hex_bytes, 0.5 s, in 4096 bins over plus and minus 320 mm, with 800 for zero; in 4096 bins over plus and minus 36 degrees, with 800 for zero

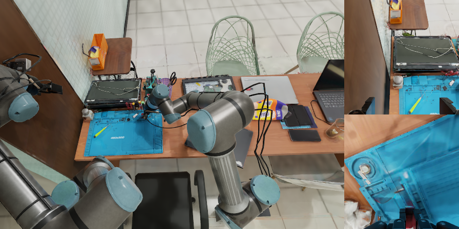R -186 1027 649, -39 91 14, -35 0 -94, 13. L -520 650 526, 1 88 47, 100 -2 2, 87. Camera 1070, -2 85 53, 100 2 0

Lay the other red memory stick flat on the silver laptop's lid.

7FB80678D800800800FF8800800800800800800000
